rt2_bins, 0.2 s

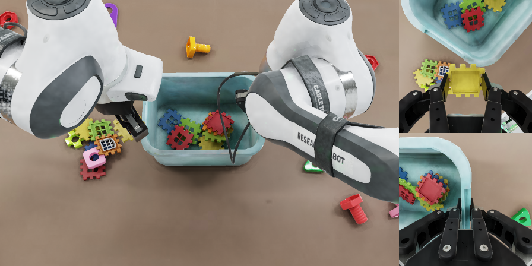R 507 -110 100, -1 12 -99, 6 -99 -12, 14. L 439 144 172, 0 -7 -100, -77 -63 5, 50. Camera 150 0 856, 38 2 -93, 6 -100 1

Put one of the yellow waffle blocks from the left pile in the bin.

0 128 128 128 128 128 128 255 138 107 126 131 128 130 150
